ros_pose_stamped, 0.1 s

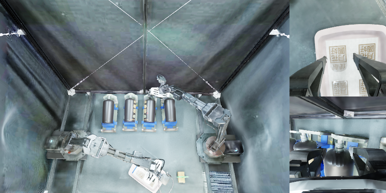R 334 -52 140, 18 52 -83, 10 -85 -52, 48. L -174 -86 36, -19 -29 -94, -83 56 0, 47. Camera -227 -1 1260, 45 0 -89, 2 -100 1
right_pose: {position: {x: 0.3336, y: -0.0519, z: 0.1401}, orientation: {x: -0.957, y: -0.022, z: -0.102, w: 0.272}}
right_gripper: {position: 0.0478}
left_pose: {position: {x: -0.1739, y: -0.0863, z: 0.0357}, orientation: {x: 0.462, y: -0.869, z: 0.084, w: 0.155}}
left_gripper: {position: 0.0467}

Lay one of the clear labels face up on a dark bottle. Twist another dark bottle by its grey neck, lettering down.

right_pose: {position: {x: 0.3316, y: -0.0529, z: 0.1248}, orientation: {x: -0.958, y: -0.021, z: -0.097, w: 0.269}}
right_gripper: {position: 0.0483}
left_pose: {position: {x: -0.1731, y: -0.0818, z: 0.0087}, orientation: {x: 0.464, y: -0.870, z: 0.075, w: 0.147}}
left_gripper: {position: 0.0476}
